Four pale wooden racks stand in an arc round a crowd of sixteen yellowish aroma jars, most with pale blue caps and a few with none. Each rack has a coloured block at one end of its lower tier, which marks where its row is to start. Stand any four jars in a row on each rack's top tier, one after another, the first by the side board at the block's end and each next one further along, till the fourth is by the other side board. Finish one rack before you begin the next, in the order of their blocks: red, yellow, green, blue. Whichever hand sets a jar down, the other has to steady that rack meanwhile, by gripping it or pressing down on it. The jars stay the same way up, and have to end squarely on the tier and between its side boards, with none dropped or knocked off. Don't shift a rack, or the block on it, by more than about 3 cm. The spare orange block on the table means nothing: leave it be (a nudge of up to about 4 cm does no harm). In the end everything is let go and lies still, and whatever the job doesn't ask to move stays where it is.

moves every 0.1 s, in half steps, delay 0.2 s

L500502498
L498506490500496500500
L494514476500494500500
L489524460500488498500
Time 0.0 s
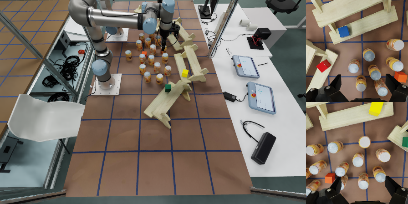C561 R518679474494599509495509400089 L514676594499600504501504400088

L483534442500484498500
L477542426500480498500
L471552410498474498500
L460560397498470498500
L452568385498466498500
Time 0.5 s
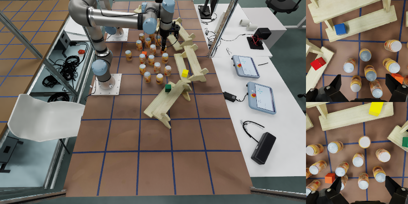C561 R518679474494599509495509400089 L512680587500600504509504400088

L440574375498462498500
L430580367498460498500
L418584363498458498500
L406588361498456498500
L394592362498454498500
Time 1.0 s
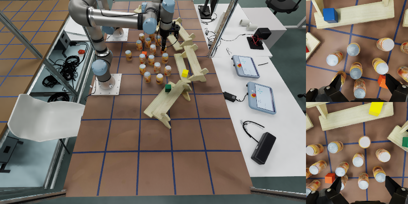C561 R518679474494599509495509400089 L502692567500600503530503405088

L382592364498452498500
L372594370498452498500
L364592376496450498500
L358592384496450498500
L352590394496452498500
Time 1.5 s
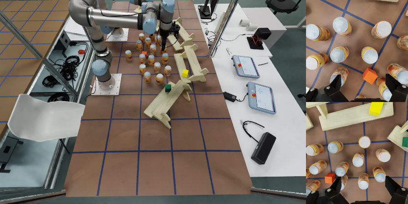C561 R518679474494599509495509400089 L484706546500600502553502415088

L351586404498452500500
L349582416498454500500
L351578426498456500500
L355572438498458500500
L361566448498462500500
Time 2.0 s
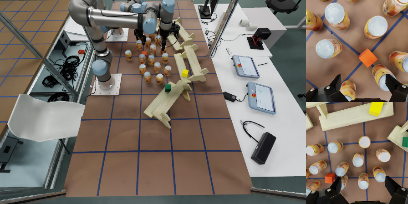C561 R518679474494599509495509400089 L462719532501600501572500431088

L371560460498464500500
L383554468498468500500
L396546476498472502500
L412538481500476502500
L430530487500482502500
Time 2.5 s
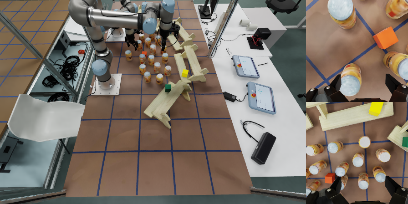C561 R518679474494599509495509400089 L443727526500600500583500445088

L450522491500486500500
L468514494500492500500
L482508496
L490504498
L496502498
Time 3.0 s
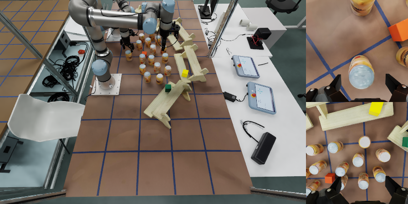C561 R518679474494599509495509400089 L436731525500600500587500451088

hold
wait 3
L500524500
L502566498
L500586500
L500576500
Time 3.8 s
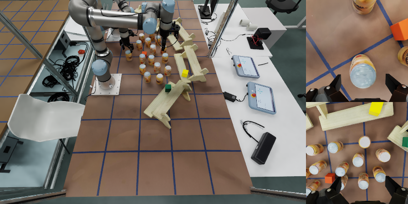C561 R518679474494599509495509400089 L436734524500600500587500451088

L500552500
L500530500
L500514500
L500506500
hold
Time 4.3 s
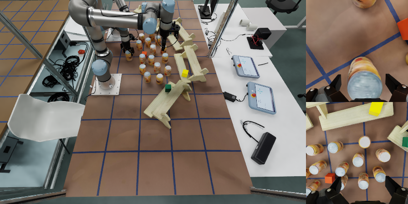C561 R518679474494599509495509400089 L436741524500600500587500451088

hold
hold
hold
L500498500500500500460
L500498500500500500460
L500496500500500500460
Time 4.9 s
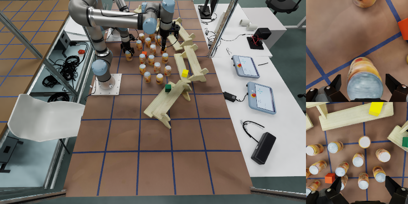C561 R518679474494599509495509400089 L436742524500600500587500451088

L500492500
L502478504500498500460
L502466508500498500460
L508430532498492500460
L515400556498488500460
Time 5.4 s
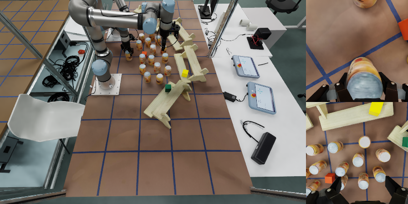C561 R518679474494599509495509400089 L435740525500600501587501451065

L521380584498482500490
L524370604500478500490
L526368618500476500490
L526372628500474500490
L520404600500480500490
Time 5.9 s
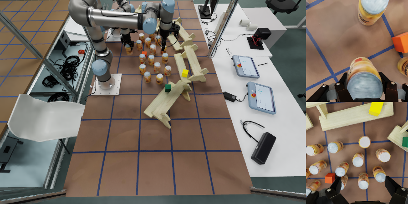C561 R518679474494599509495509400089 L439722537500600500591500459065

L520406604500478500490
L522406610500478500490
L526396622500474500490
L528390632500472498490
L528386640500472498490
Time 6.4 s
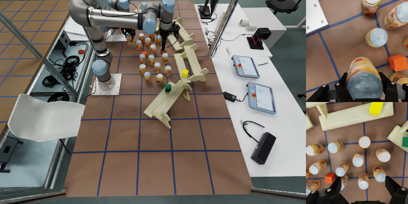C561 R518679474494599509495509400089 L442707554499600500596501471065

L528386644500470498490
L522412610500478500490
L522414612500478500490
L524412614500476500490
L526410620500476500490
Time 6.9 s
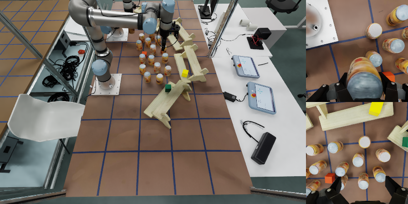C561 R518679474494599509495509400089 L446693572500600500598500483065

L526408624500474500490
L519430594498480500490
L513452562498486500490
L507472534498492498490
L504484516
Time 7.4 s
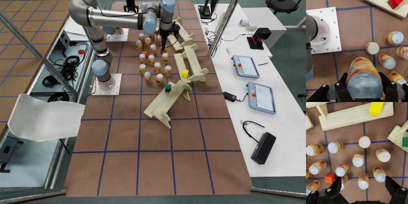C561 R518679474494599509495509400089 L449681588499600500600501494065

L502492508
L502496504
hold
hold
hold
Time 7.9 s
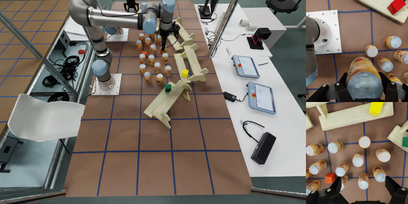C561 R518679474494599509495509400089 L450679591500600500600500496065

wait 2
R502500504
R508502514502504500500
R518504528504508500500
R533508550506514500500
R547510571510520502500
R559514595512526502500
R570520617514532504500
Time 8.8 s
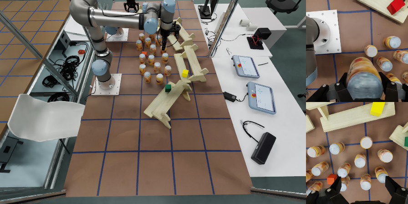C561 R522680479494599511490511401089 L450679590500600500600500496065

R576526641518536506500
R578532663520542510500
R579538685522546514500
R577544705522548516500
R571550725524550520500
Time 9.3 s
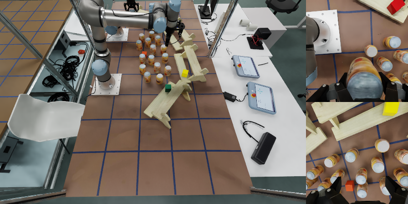C561 R533684500494597522470519406089 L450679590500600500600500496065

R564556741524552524500
R552564755524554530500
R535550699518540524500
R523556708518540528500
R511560718516542532500
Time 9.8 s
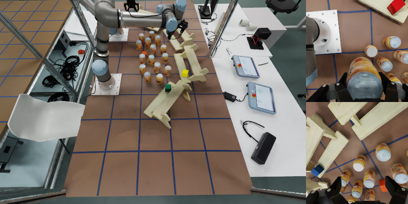C561 R542691531490593534446524419089 L450679591500600500600500496065

R500570742519544538500
R495558696514536530500
R483564706515536534500
R469570714513536538500
R454580733513538544500
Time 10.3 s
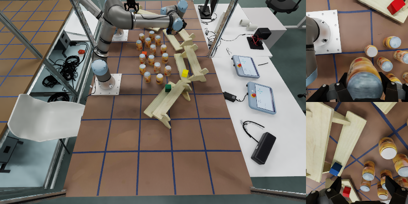C561 R542700563484588545427520434089 L450679591500600500600500496065

R438586745511540550500
R447568691509530540500
R435570687507530540500
R427572681505528542500
R415576685503528544500
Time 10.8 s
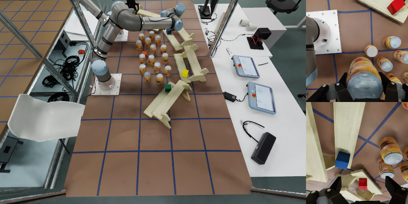C561 R534712598474580554413504451089 L450679591500600500600500496065

R405578685503526546500
R399576676501524546500
R400572658499522544500
R406564637499518538500
R418556613499516534500
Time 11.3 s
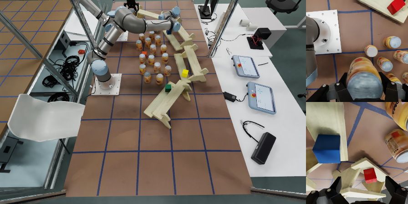C561 R521724624463572559408484463089 L450679591500600500600500496065

R431544589498512526500
R449532563498508520500
R467520541498504512500
R480512522498502506500
R490506512
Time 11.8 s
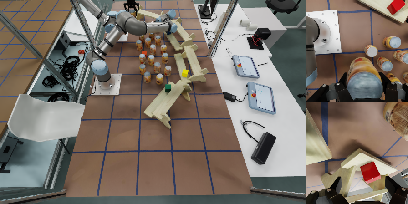C561 R511730637458567561409471469089 L450679591500600500600500496065

R494504506
R498502504
hold
hold
hold
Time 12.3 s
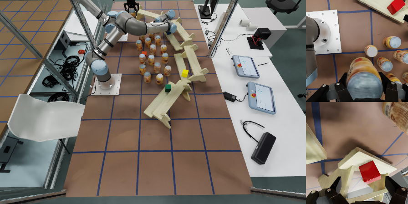C561 R510730638458567560410470469089 L450679591500600500600500496065

R500510500500500500460
R500516500500500500460
R502522502502500500460
R502524502
R502526502500500502460
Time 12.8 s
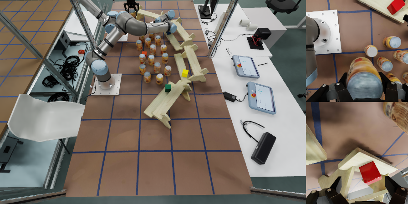C561 R510731638458568560410470469074 L450679591500600500600500496065

R502524502500500502460
R502520500500500502460
R502516502500500500460
R502514500500500500466
R502514502502500500480
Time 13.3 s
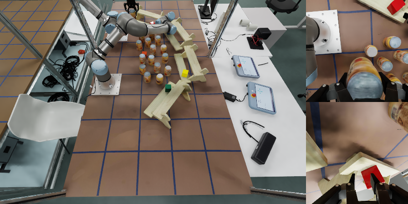C561 R510735638457567560410470469020 L450679591500600500600500496065

R502512502502500500491
R502512502502500500493
R502512500
R502510500
R502510500
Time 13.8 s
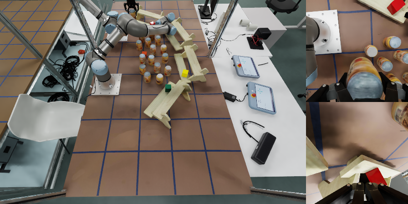C561 R511737639457567561410470469000 L450679591500600500600500496065

R502510500
R502508500
R502508500
R502506500
R504506500
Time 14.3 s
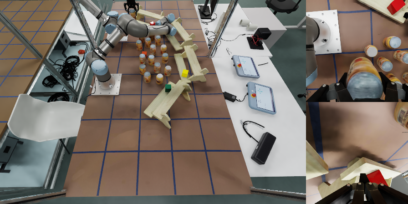C561 R511739639457567561410470469000 L450679591500600500600500496065

R504506500
R504506500
R502506500
R502508500
R502508498
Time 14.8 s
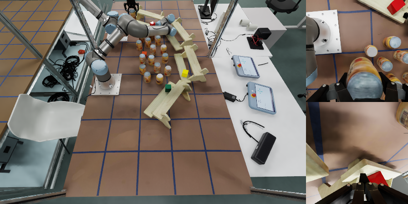C561 R511740639457567561410470469000 L450679591500600500600500496065

R502508498
R502506498
R502506498
R502506498
R502506496
R500506496
R500506496
R500506496 L520500508500494500490
R500506496 L571504533500474500490
R500506496 L643516578500446502490
R500506496 L716534643500414502490
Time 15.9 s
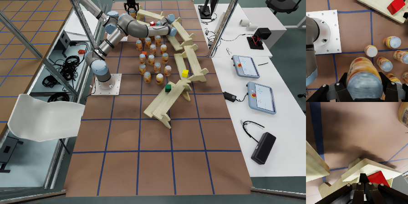C561 R511740639457567561410470469000 L453680592500600500600500500065

R500506496 L690532629500426500490
R500506496 L723554693500406500490
R500506496 L664546656500430500490
R500506496 L685572721500410500490
R500506496 L635558676500432500490
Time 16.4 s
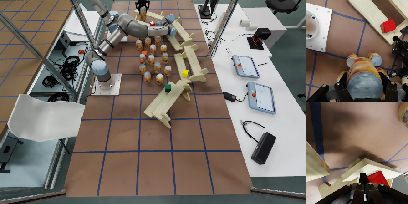C561 R511740640457567561410470469000 L480684610500600500593500537065

R500506496 L646586738500414500490
R500506496 L603568686500436500490
R500506496 L602590730500424500490
R500506496 L571570677500444500490
R500506496 L561580693500440500490
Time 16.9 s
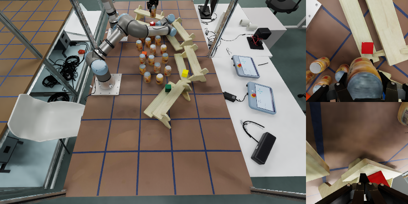C561 R511740640457567561410470469000 L501695640500600500572500569065

R500506496 L545570665500450500490
R500506496 L530554624500462500490
R500506496 L517536582500476500490
R500506496 L509520544500486500490
R500506496 L504510522500494500490
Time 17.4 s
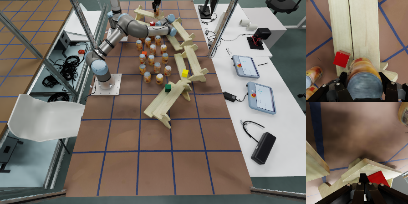C561 R511740640457567561410470469000 L509705665500600500551500586065

R500506496 L502504510
R500506496 L502502506
R500506496
R500506496
R500506496
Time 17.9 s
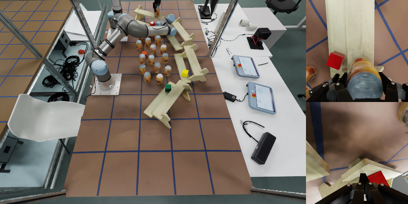C561 R511740640457567561410470469000 L509706668500600500549500587065

R500506496
R500506496
R500506496 L498500498
R500506496 L498502496
R500506496 L498504496
R500506496 L498506496
R500506496 L498508496
R500506496 L498508496
R500506496 L498510496
R500506496 L498508496
R500506496 L498508498
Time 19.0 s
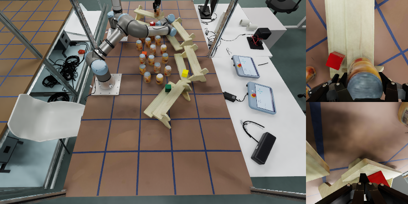C561 R511740640457567561410470469000 L509707668500600500549500587065

R500506496 L498508498
R500506496 L498508498
R500506496 L498508498
R500506496 L498508498
R500506496 L498508498
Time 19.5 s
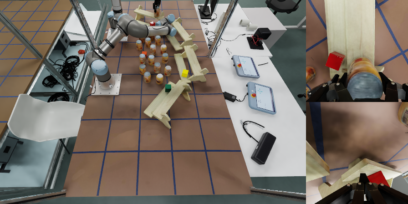C561 R511740640457567561410470469000 L509708667500600500549500587065

R500506496 L500508498
R500506496 L500508498
R500506496 L500508498
R500506496 L498508498
R500506496 L500500500
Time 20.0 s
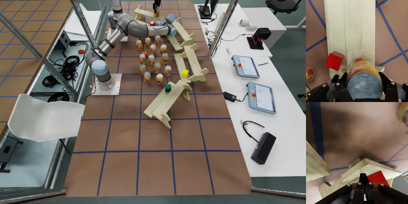C561 R511740640457567561410470469000 L509708667500600500549500587065

R500506496
R500506496 L500498500
R500506496
R500506496
R500506496
R500506496 L500498500500500500523
R500506496 L498498500500500500523
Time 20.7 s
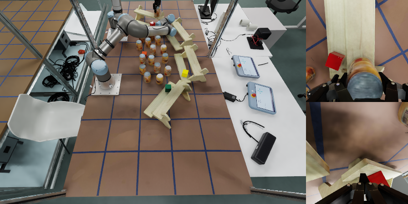C561 R511740640457567561410470469000 L509708667500600500549500587065

R500506496 L498488500500500500523
R500506496 L498478500500500500523
R500506496 L500448500500500500522
R500506496 L500422500500500500505
R500506496 L500408500
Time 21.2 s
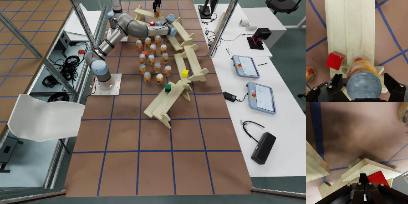C561 R511740640457567561410470469000 L509706667500600500549500587088

R500506496 L500400500
R500506496 L500424500
R500506496 L498448500
R500506496 L498470500
R500506496 L498484500
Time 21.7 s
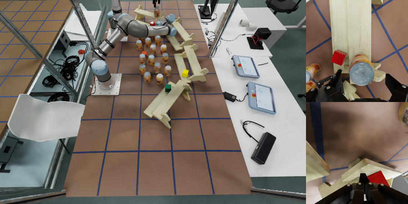C561 R511740640457567561410470469000 L509694667500600500549500587088

R500506496 L500492500
R500506496
R500506496
R500506496
R500506496
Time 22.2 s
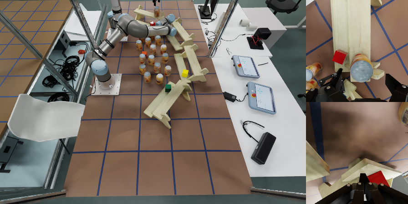C561 R511740640457567561410470469000 L509692667500600500549500587088

R500506496
R500506496 L491506462
R500506496 L466516371
R500506496 L416538253
R500506496 L421536271
R500506496 L364560208
R500506496 L387550280
R500506496 L338572250
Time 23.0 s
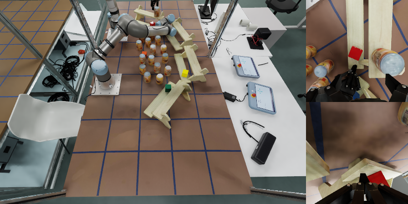C561 R511740640457567561410470469000 L499696638500600500549500587088

R500506496 L369558318
R500506496 L341572312
R500506496 L356566348
R500506496 L388552390
R500506496 L425536431
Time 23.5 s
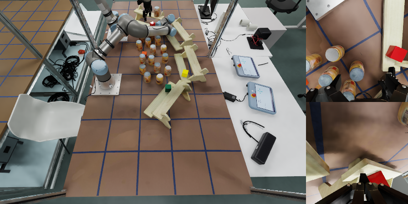C561 R511740640457567561410470469000 L480704610500600500549500587088

R500506496 L457522465
R500506496 L480512484
R500506496 L492506494
R500506496
R500506496 L506498506
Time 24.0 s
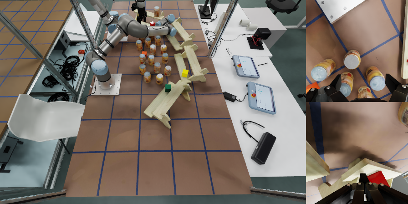C561 R511740640457567561410470469000 L470709600500600500549500587088

R500506496 L508496506
R500506496 L508496506
R500506496 L508496506
R500506496 L506496504
R500506496 L502498502
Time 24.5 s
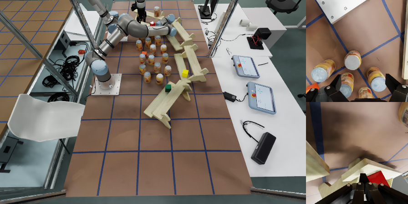C561 R511740640457567561410470469000 L470709601500600500549500587088

R500506496
R500506496
R500506496
R500506496
R500506496 L508508490
R500506496 L529530464
R500506496 L559560427
R500506496 L578594385
